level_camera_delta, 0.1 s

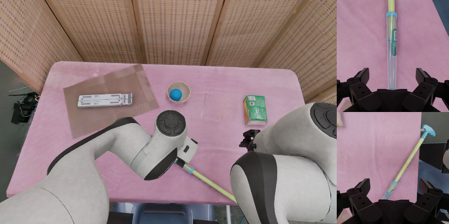R 240 571 80, -1 100 -3, -5 -4 -100, 85. L 10 721 140, 0 100 0, -56 0 -83, 82. Camera 869, 1 92 39, 100 -1 0

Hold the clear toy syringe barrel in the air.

L490558509500500499478
